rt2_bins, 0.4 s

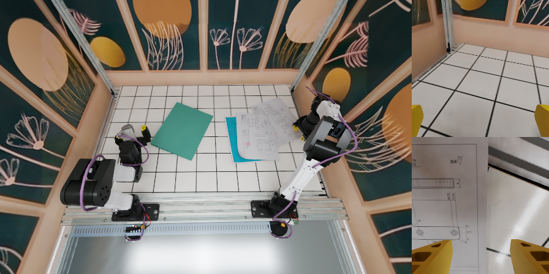R 360 -502 52, 3 -2 -100, -93 -37 -1, 47. L 353 342 124, 96 27 -12, 28 -96 6, 93. Camera -106 -2 845, 50 -1 -87, -2 -100 0

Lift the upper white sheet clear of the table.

0 128 128 128 128 129 128 127 128 128 128 128 128 128 0
